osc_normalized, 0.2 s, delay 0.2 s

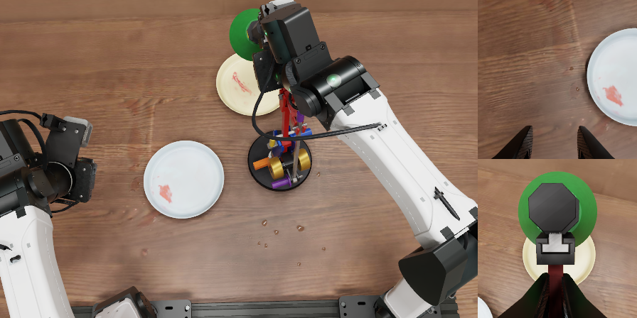R 444 -20 289, 68 19 -71, 27 -96 0, 10. L 268 326 213, 48 -8 -87, -22 -97 -3, 31. Camera 36 40 917, 32 1 -95, -2 -100 -1

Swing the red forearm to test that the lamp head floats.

[-0.001, -0.003, -0.004, -0.001, 0.000, 0.006, 0.31, 0.000, 0.000, 0.000, 0.000, 0.000, 0.000, 0.32]
